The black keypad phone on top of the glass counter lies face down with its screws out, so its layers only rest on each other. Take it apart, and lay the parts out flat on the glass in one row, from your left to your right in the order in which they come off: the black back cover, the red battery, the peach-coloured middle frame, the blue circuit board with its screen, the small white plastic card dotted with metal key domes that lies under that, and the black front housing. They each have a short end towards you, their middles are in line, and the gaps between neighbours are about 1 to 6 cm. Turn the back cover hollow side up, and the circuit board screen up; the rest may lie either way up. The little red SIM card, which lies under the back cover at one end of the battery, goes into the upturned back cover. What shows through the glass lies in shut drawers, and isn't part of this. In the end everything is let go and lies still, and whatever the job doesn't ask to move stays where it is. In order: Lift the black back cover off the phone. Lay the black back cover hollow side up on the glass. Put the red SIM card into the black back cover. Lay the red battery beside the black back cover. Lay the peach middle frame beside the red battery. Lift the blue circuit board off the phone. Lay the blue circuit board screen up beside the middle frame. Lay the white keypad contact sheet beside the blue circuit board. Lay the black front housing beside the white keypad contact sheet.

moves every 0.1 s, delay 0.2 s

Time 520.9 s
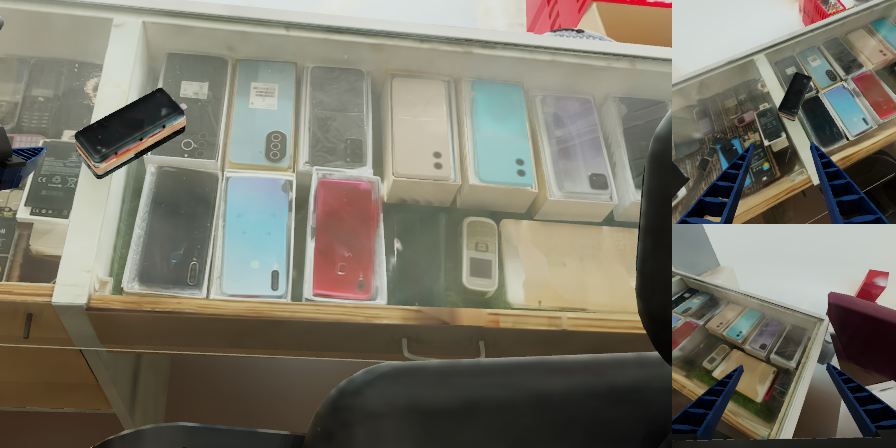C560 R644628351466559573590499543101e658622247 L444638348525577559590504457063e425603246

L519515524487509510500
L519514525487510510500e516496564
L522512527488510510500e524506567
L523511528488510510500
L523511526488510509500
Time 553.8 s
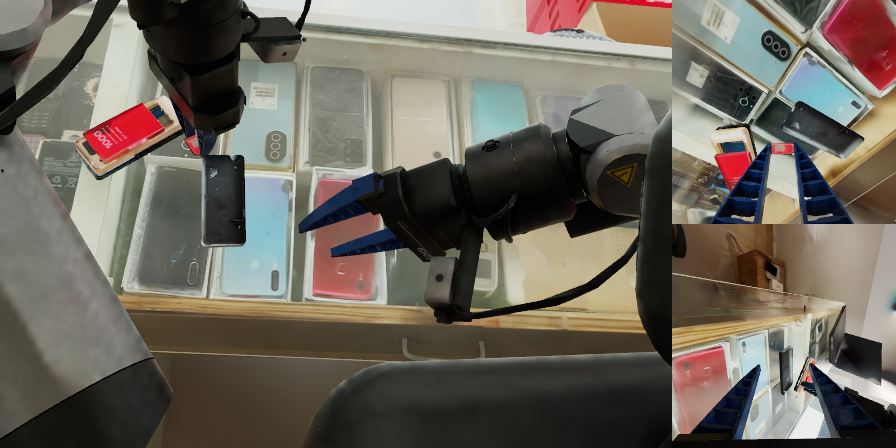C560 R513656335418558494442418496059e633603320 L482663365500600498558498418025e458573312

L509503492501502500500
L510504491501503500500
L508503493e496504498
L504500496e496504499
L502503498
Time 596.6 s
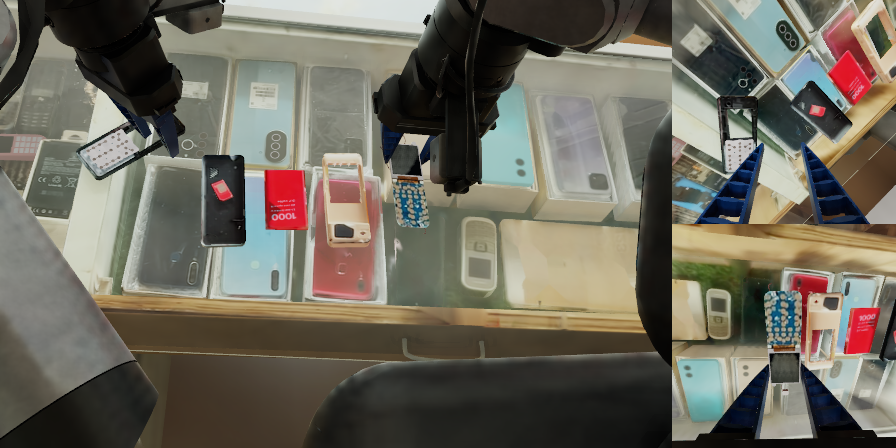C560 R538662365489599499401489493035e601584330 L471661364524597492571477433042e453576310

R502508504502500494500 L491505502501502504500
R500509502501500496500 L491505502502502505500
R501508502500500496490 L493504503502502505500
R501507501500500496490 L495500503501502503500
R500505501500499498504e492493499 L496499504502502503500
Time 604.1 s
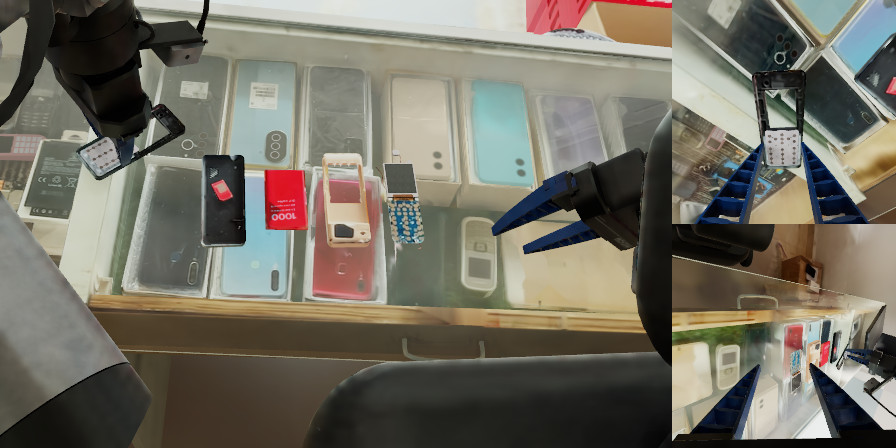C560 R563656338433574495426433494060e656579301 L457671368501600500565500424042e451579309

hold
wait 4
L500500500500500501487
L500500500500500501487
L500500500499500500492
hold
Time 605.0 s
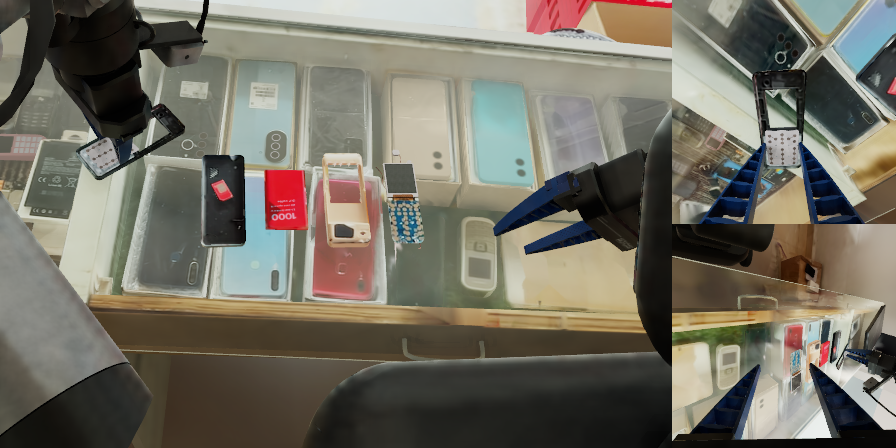C560 R563656338433574496426433494060e657579300 L457671368500600500566500424035e451579309

hold
hold
L501500499500500500506
hold
hold
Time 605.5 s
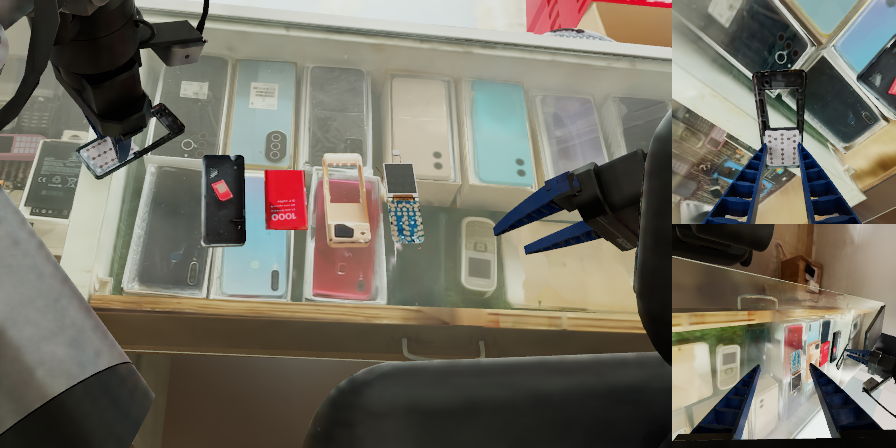C560 R563656338433574496426433494060e657579300 L457671368500600500566500424034e452579309

hold
hold
L501489499
L502478499
L516476502501496500500
L531482501501492499500
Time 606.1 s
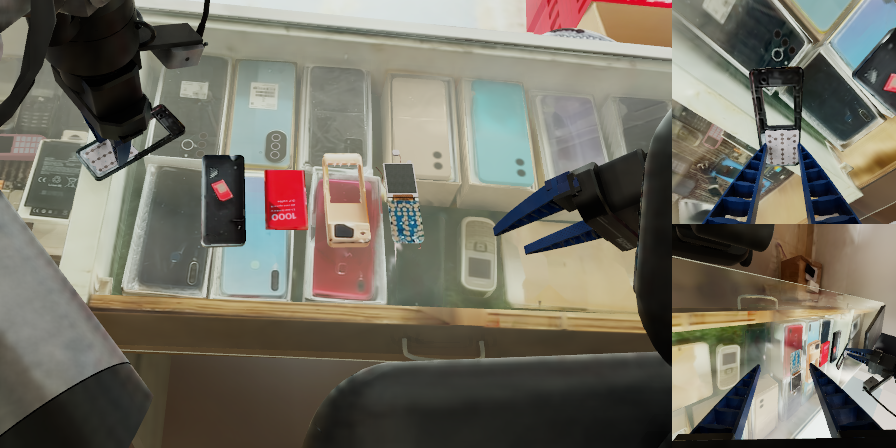C560 R563656338433574496426433494060e657579300 L457669367500600499565499424034e451578309

L530488500501494499500
L530492500501494499500
L534495499501492500500
L538496499501492500500
L524496501501496500500e506501504
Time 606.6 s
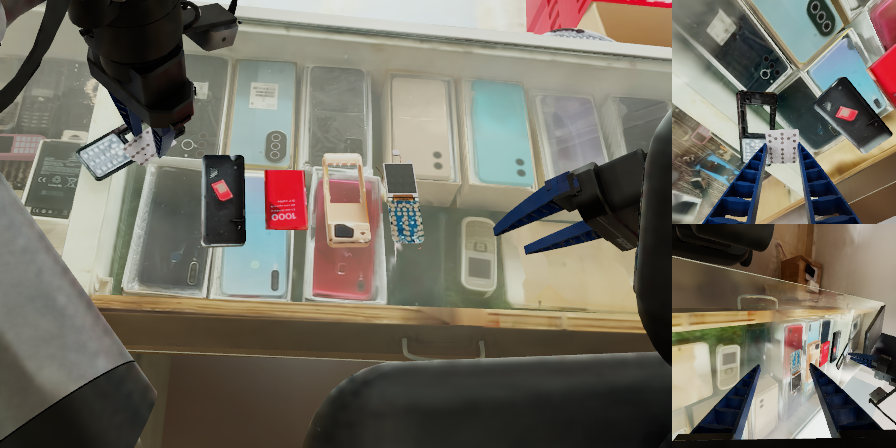C560 R563656338433574496426433494060e657579300 L470664366501600499576499435034e453574309

L523496501501496499500e506502504
L531499497500492499500
L538499496500492499500
L525495501501496499500
L524495501501496499500
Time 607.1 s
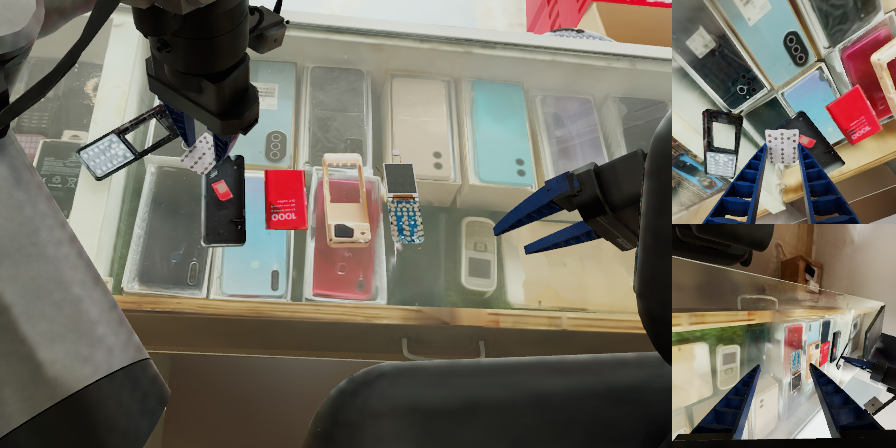C560 R563656338433574496426433494060e657579300 L485665364501600499585498447034e458574312

L532496499501492500500
L539496498500492499500
L524496500500496499500
L524496501501495500500
L532495501501491500500
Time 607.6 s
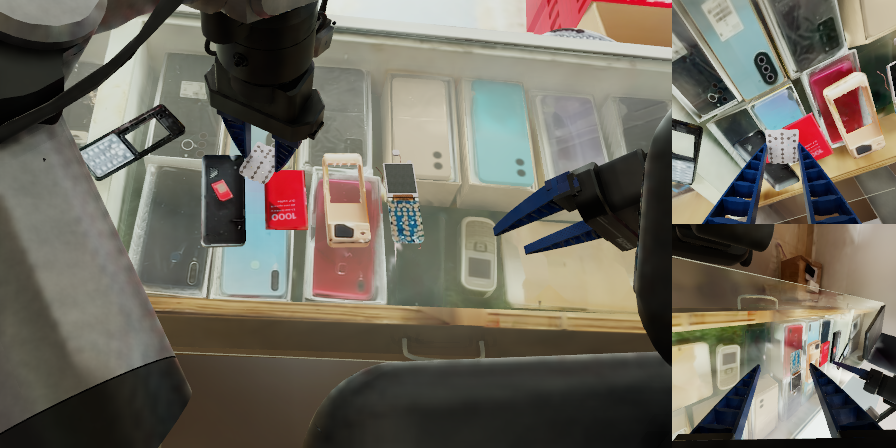C560 R563656338433574496426433494060e657579300 L500665363502600498590497458034e465573315

L539495499501492499500
L524495501501496499500
L525495501501496499500
L532496500501491499500
L539496498501491499500
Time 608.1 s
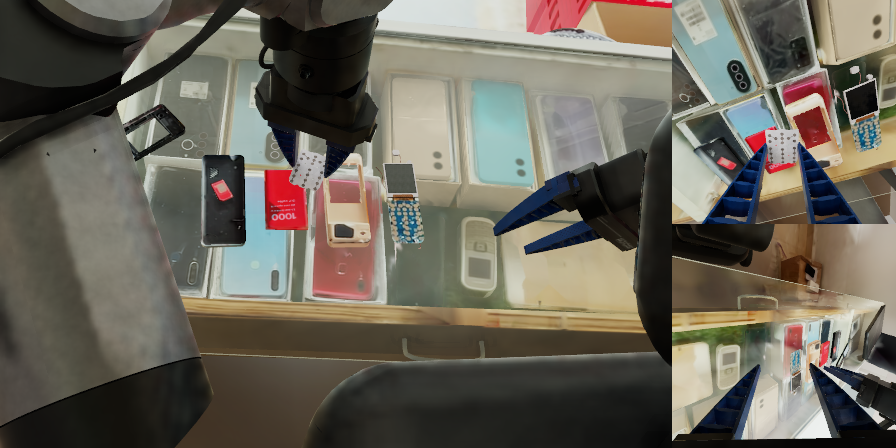C560 R563656338433574496426433494060e657579300 L514665362503600498596497471034e473573318

L524495501501496500500
L525495501501496500500
L532495500501492499500e519503503
L539496498501491499500e524504503
L524497500501495499500
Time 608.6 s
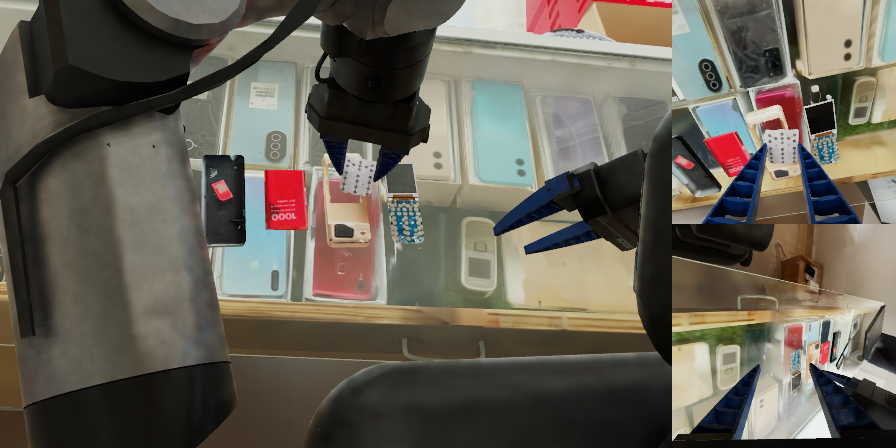C560 R563656338433574496426433494060e657579300 L527665361503600499599496484034e481574320

L524497499501495499500
L532495500501492499500
L537495498501493499500
L522495500501496500500
L518499500501497500500
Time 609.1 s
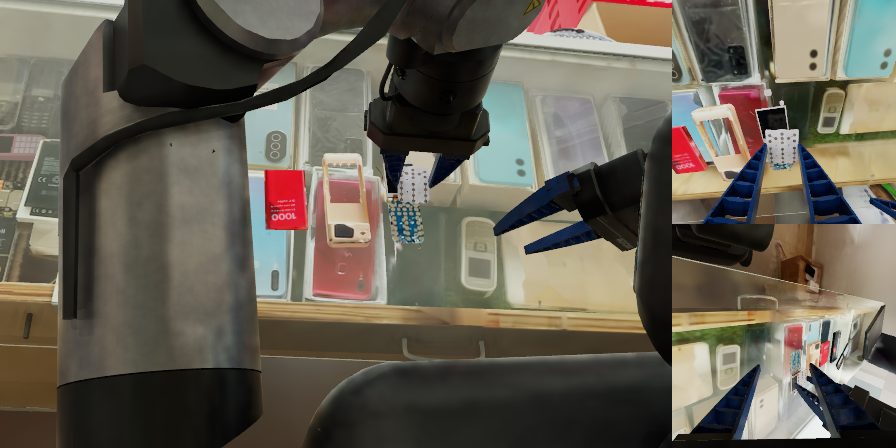C560 R563656338433574496426433494060e657579300 L543666359505600499600495498034e491576322

L518502501501495499500
L518503500500496499500
Re500500501 L509500502e511500499
L508501500500499500500e510498498
Re500500501 L506498503e505500499
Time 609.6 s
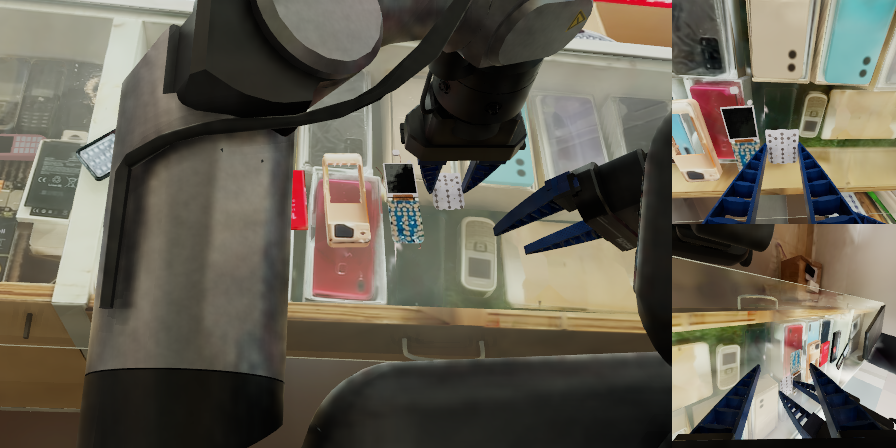C560 R563656338433574496426433494060e657579300 L551667359505600499600495506034e499578322

L505497502
L503501502501499499500
Re500500501 L502503501e500504500
L501504500
L502505500
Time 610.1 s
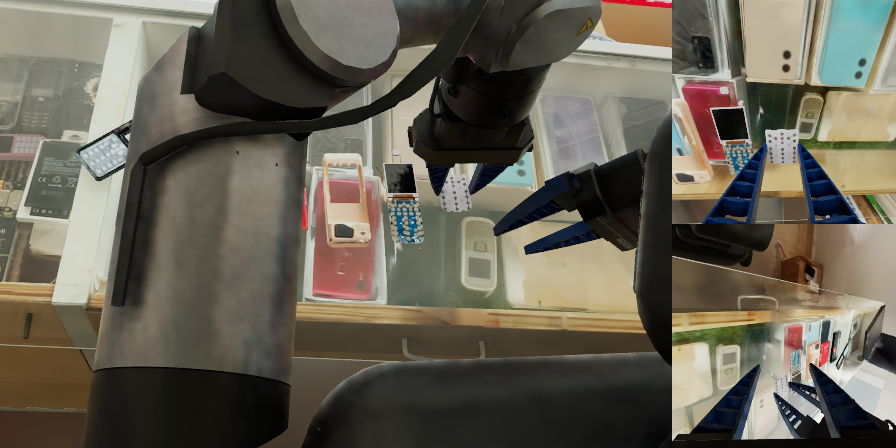C560 R563656338433574496426433494060e657579300 L553668359505600501600495507034e501578321

L502505500
L501504501
L501504501
L501505501
L501504501
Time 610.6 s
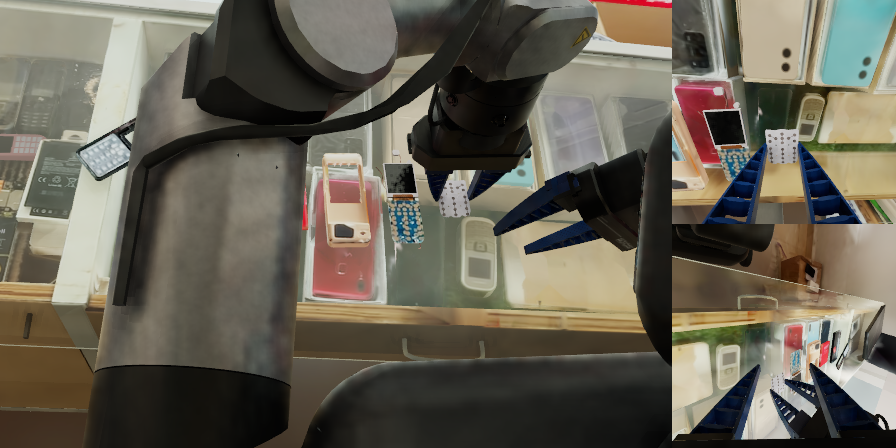C560 R563656338433574496426433494060e657579300 L553671359506600500600494507034e501580322

L500502501
hold
hold
hold
L500500501500500500514
L500500501500499500512
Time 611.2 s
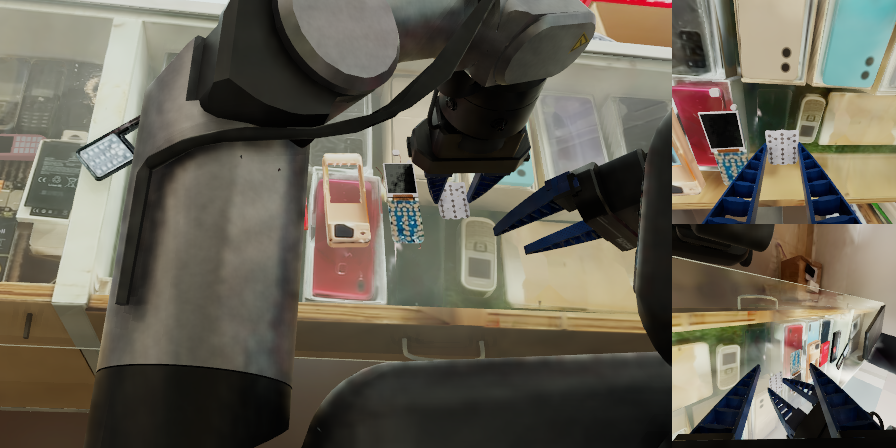C560 R563656338433574496426433494060e657579300 L554672359506600500600494507034e501581322

L500500500500499500507
hold
hold
hold
L500492500
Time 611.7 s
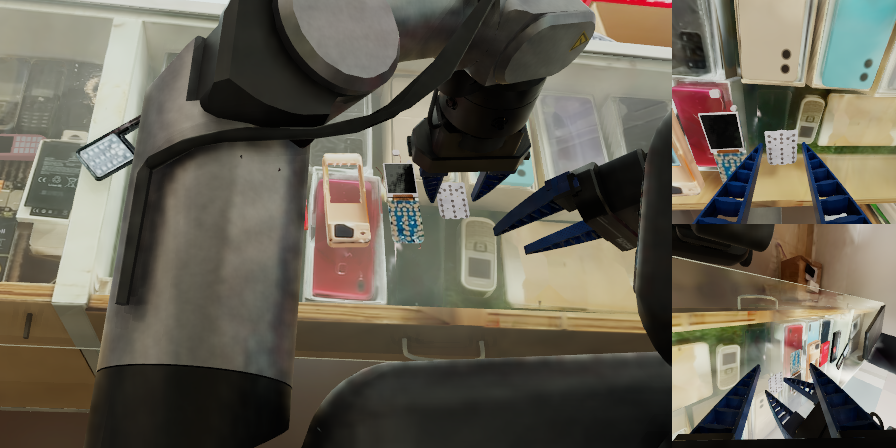C560 R563656338433574496426433494060e657579300 L554672359506600501600494508044e501580322

L500483500
L489477503500504500515
L479475507501507500515
L470484509501508500508
L469492508502509500500
L466497507501509500500
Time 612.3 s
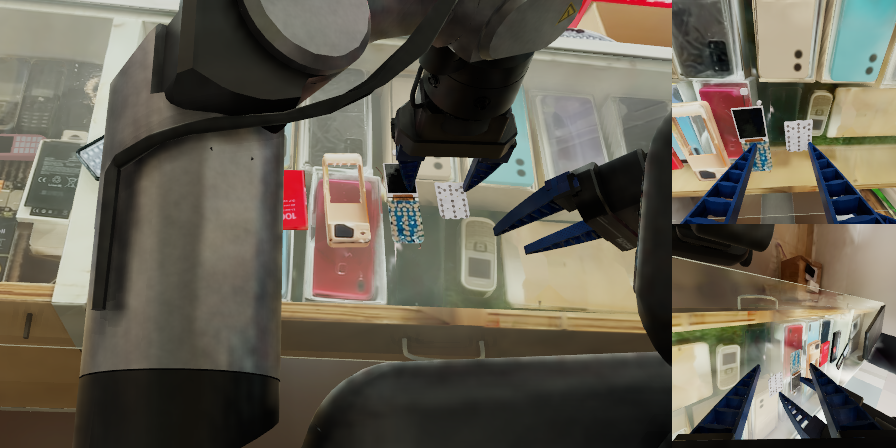C560 R563656338433574496426433494060e657579300 L547666360505600499600495500059e496577322

L476500504500506500500
L475499505500505500500
L470499505500509500500
L464499507500508501500
L476500504500505501500
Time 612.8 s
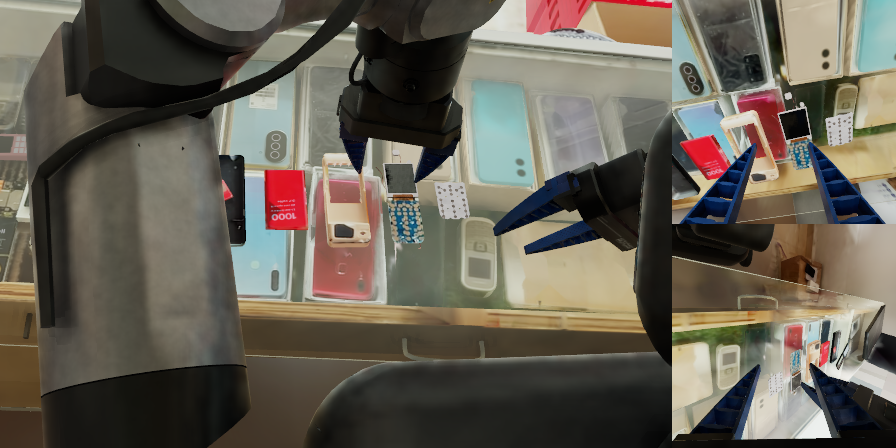C560 R563656338433574496426433494060e657579300 L530665362504600500598496482059e483575321

L475500504500506500500
L469499505500509500500
L464499507501508500500
L477499505501505500500
L476499505500505500500
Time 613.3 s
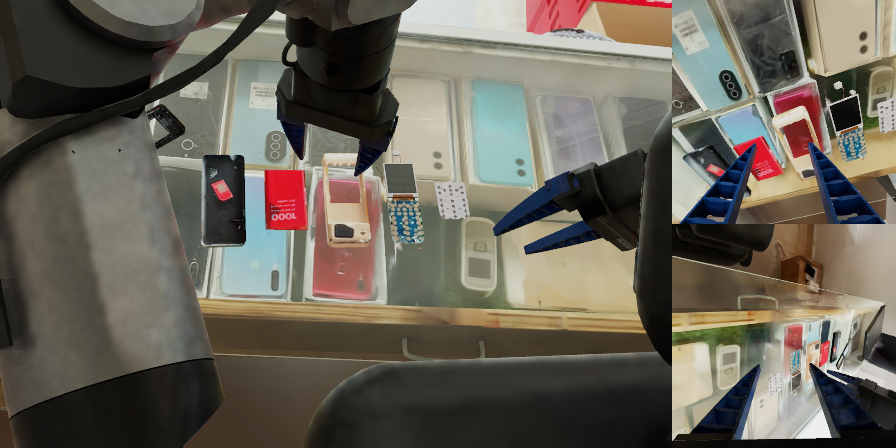C560 R563656338433574496426433494060e657579300 L516665364503600499595497469059e475575319

L470499506500509500500
L463499507501508500500
L476499505501505500500
L477499505500505500500
L470499506500508500500
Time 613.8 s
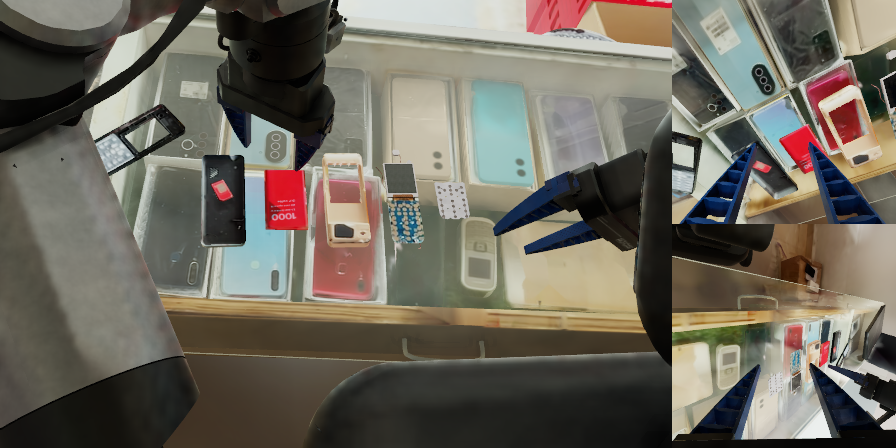C560 R563656338433574496426433494060e657579300 L499666366502600500589498455059e465576316

L463499507500508500500
L476498505501505500500
L476498506501505500500
L470499507501509500500
L464499507500507500500
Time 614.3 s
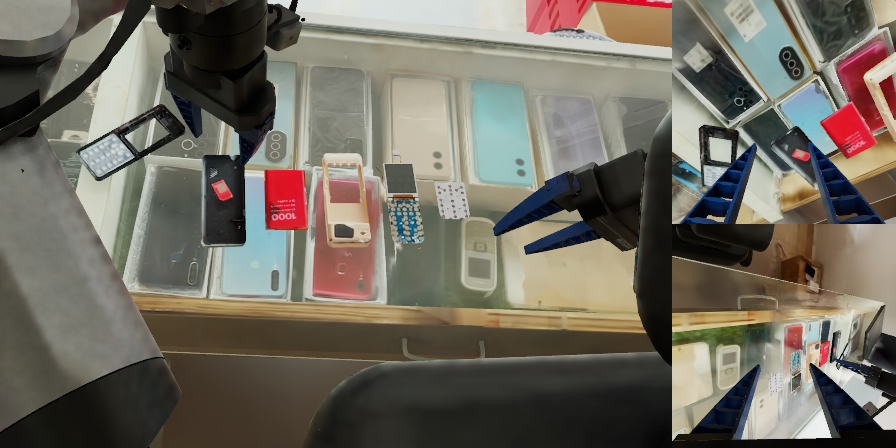C560 R563656338433574496426433494060e657579300 L486666368501600499582499443059e460577314

L477498505500504500500
L481498505501504500500
L480498505501506500500
L478499505500504500500
L483499504500503500500
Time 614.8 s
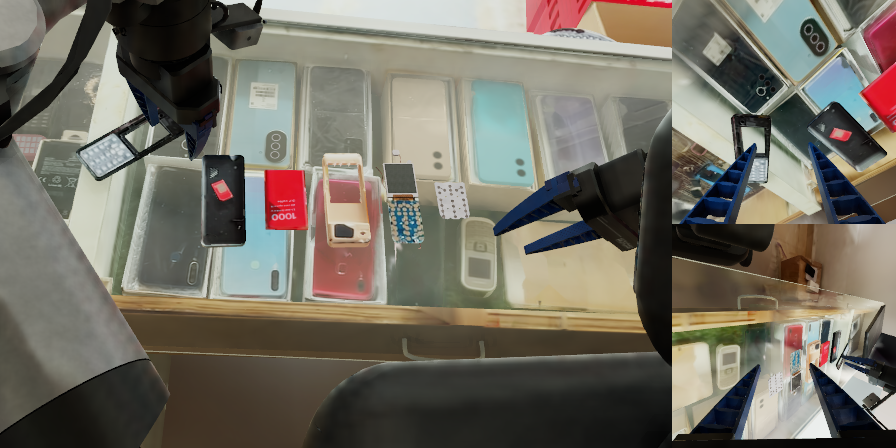C560 R563656338433574496426433494060e657579300 L473667370500600500573499432059e457578312

L490498503
L492498502501501499500
L492498502501502499500
L493498502
L495497503500501500500
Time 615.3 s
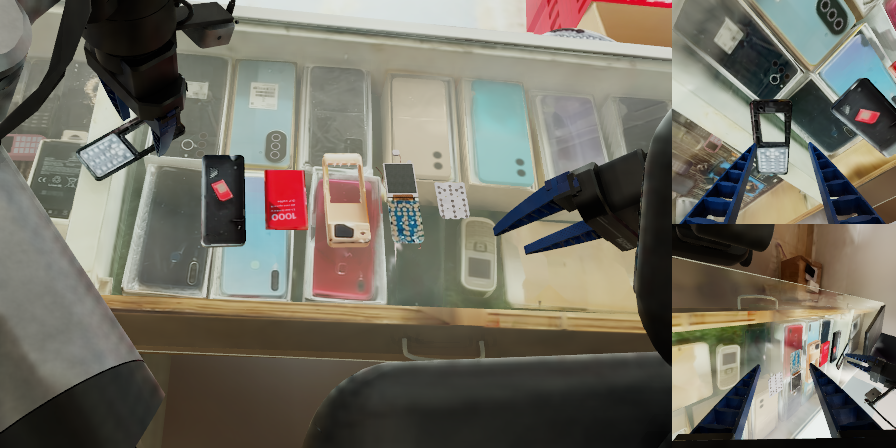C560 R563656338433574496426433494060e657579300 L465667371500600500569500427059e455580311

L495498502
L497499502500501499500
L497498502
L498498502501501500500e501495500
L499498502e501495500
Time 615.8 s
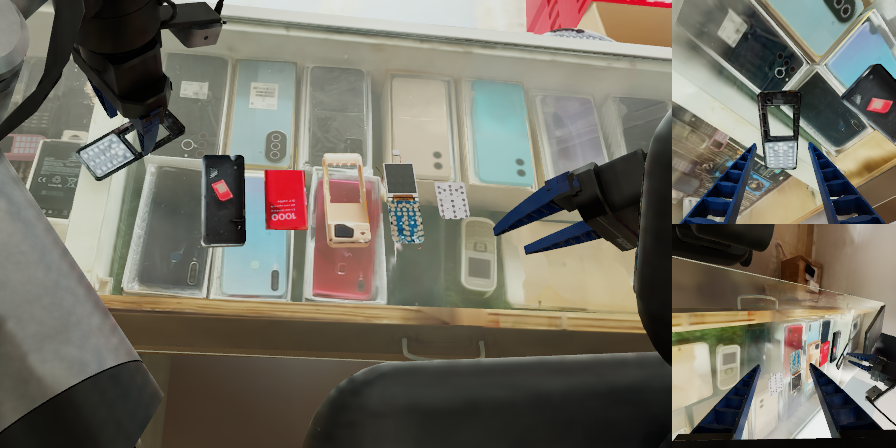C560 R563656338433574496426433494060e657579300 L462667371500600499567500426059e455580311

L500495503
L501494504
L501494504
L502494504
L502494504
L501496503
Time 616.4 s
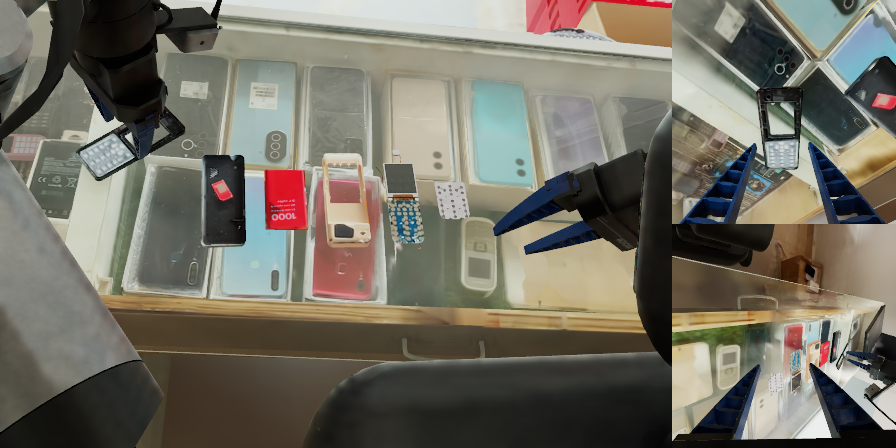C560 R563656338433574496426433494060e657579300 L461668371499600499566500425059e455580311

L501497502
L501498501
hold
hold
hold
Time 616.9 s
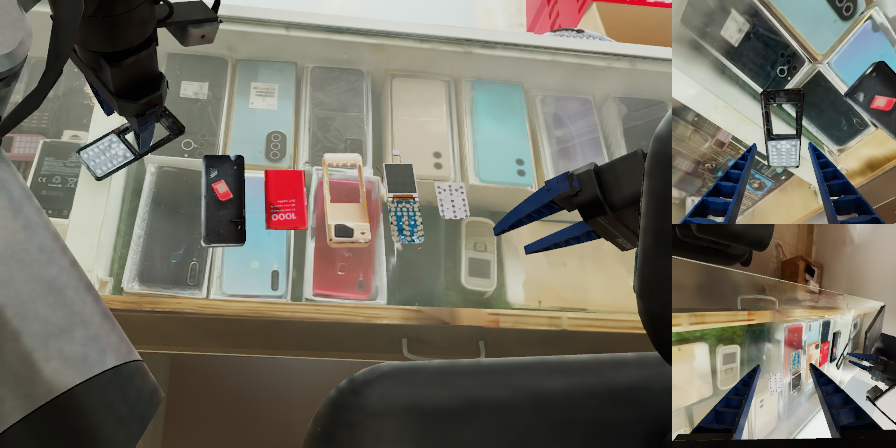C560 R563656338433574496426433494060e657579300 L461667371499600500566500425059e455579311

L500504500
L500508500
L500510499
L499512497
L498509497
L498509496
L498509497
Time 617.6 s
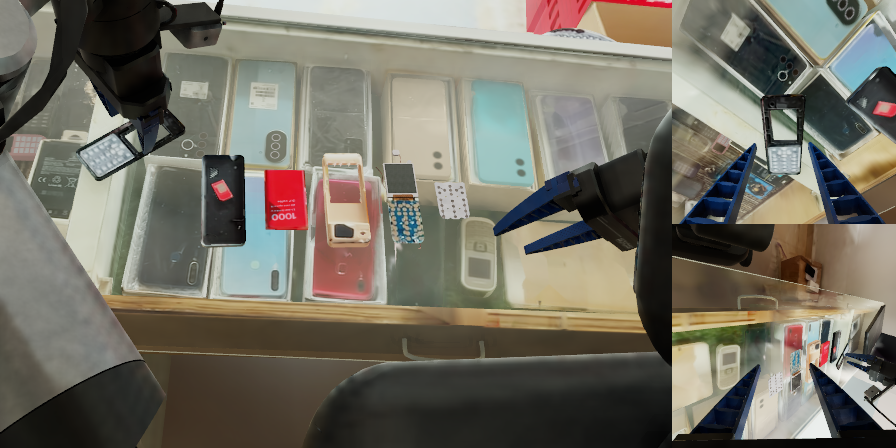C560 R563656338433574496426433494060e657579300 L462668372500600501566501425059e455580312

L498510496
L498510497
L497509497
L498507497
L498506497
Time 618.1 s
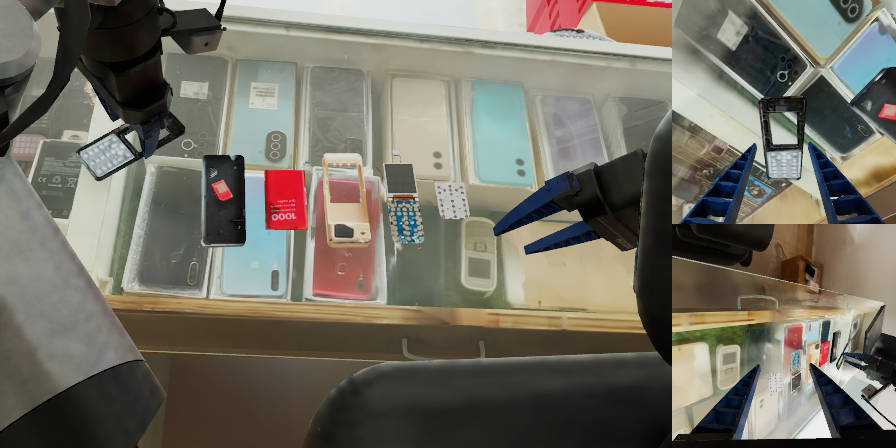C560 R563656338433574496426433494060e657579300 L462670372500600501566501425059e455581312

L498505497
L497505496
L497505496
L498503498
L499502499
hold
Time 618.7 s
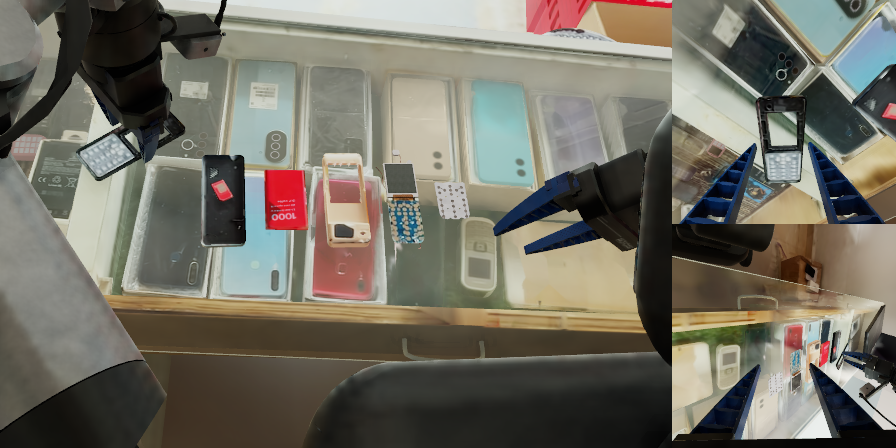C560 R563656338433574496426433494060e657579300 L462672372500600500566501425059e455582312

hold
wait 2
L500500500500500499479
L500500500500500499479
L500499500500500500489
L500499500500500500493
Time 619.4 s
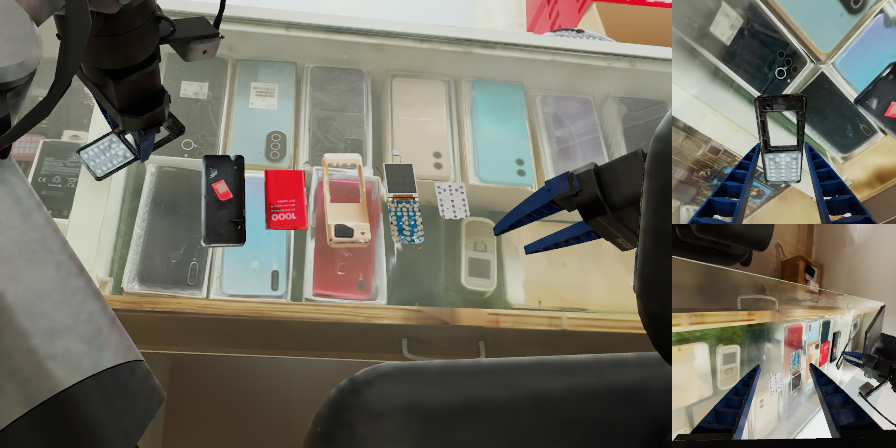C560 R563656338433574496426433494060e657579300 L461672371500600500566500425049e455582312

L500499501500500500493
L500499501500500500493
L501488500
L502477500
L515474502501496499490
L529479500501493498490
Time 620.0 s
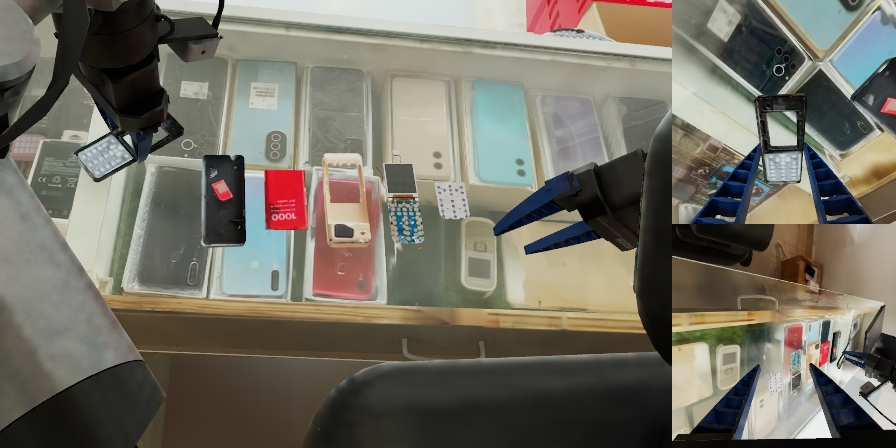C560 R563656338433574496426433494060e657579300 L461670370500600499566499425047e455581312

L527486499500496498490
L527491499500495499490
L533496497500493499490
L539497496500494498490
L524497499500496499490
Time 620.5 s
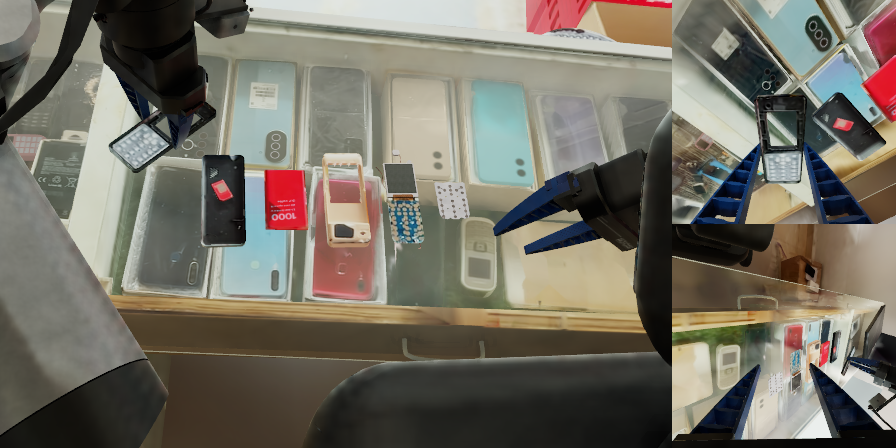C560 R563656338433574496426433494060e657579300 L473664370502600499575497434047e457576312

L524497499500496499490
L531497498500493498490
L538497496500493498490
L524497499500496499490
L524497499500496499490
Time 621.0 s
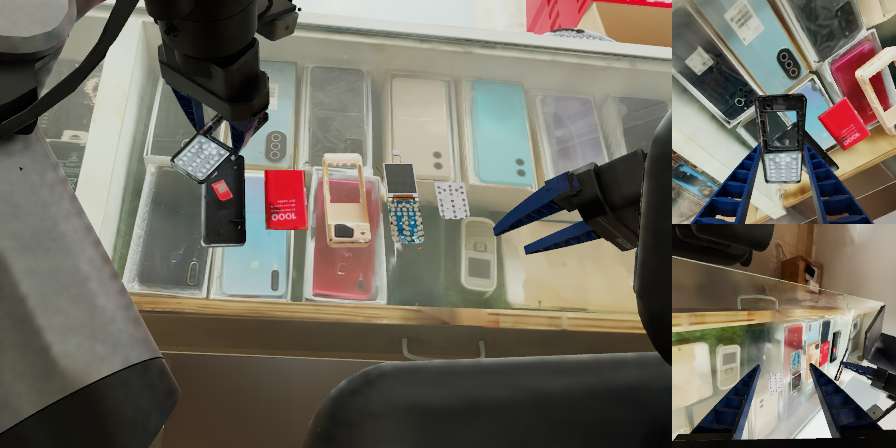C560 R563656338433574496426433494060e657579300 L489664368505600498583494444047e461575314

L531497498500493498490
L539497496500493498490
L525496498501496499490
L525496498501497499490
L531497498500493498490
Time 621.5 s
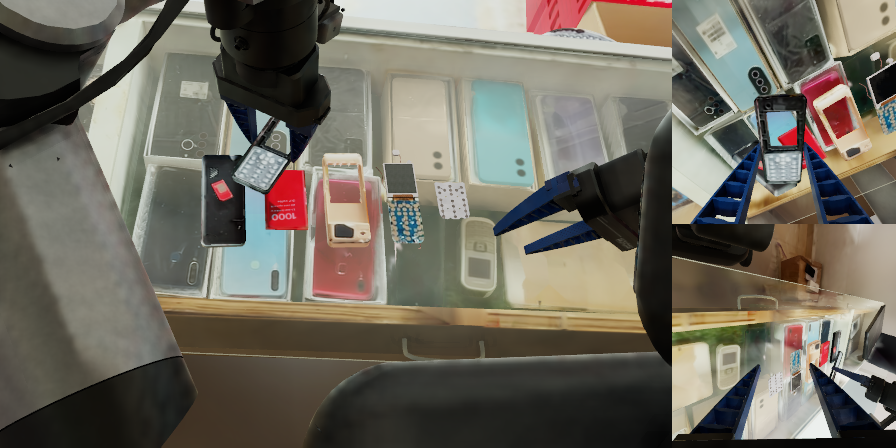C560 R563656338433574496426433494060e657579300 L503664366508600497589491454047e467575317

L538497496499493498490
L524497499500496499490
L524496500501496499490
L531497498500493498490
L538497496500493498490
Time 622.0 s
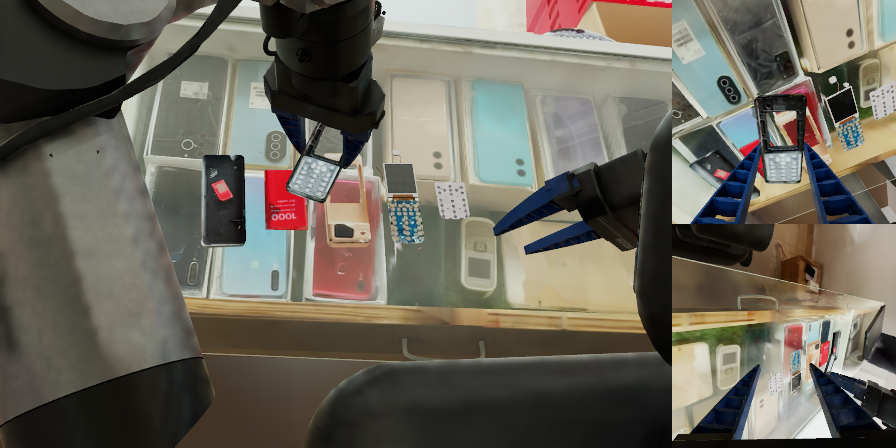C560 R563656338433574496426433494060e657579300 L517664365511599497593489465047e473575319

L524497499501495499490
L524496499501496499490
L532497497500493498490
L538497496500492498490
L524497499500496499490
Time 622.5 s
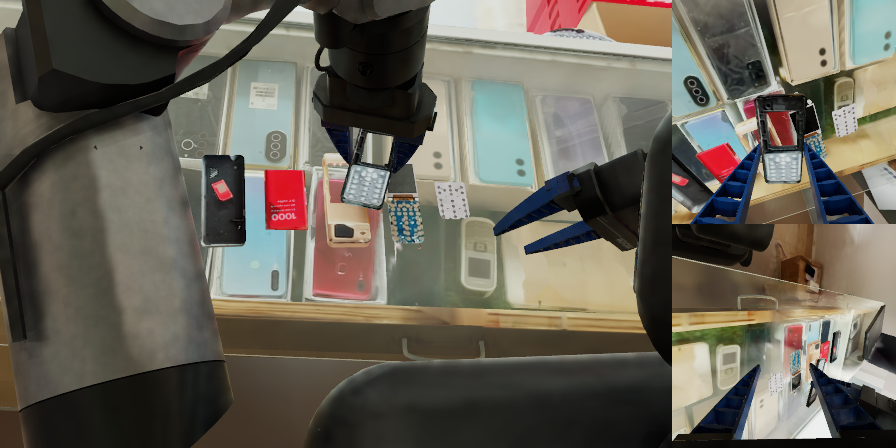C560 R563656338433574496426433494060e657579300 L531664363514599498596486477047e480575320

L524496499500496499490e513505502
L531497498500492498490e517505502
L538500494499493497490
L522500497500496499490
L524497499501495499490
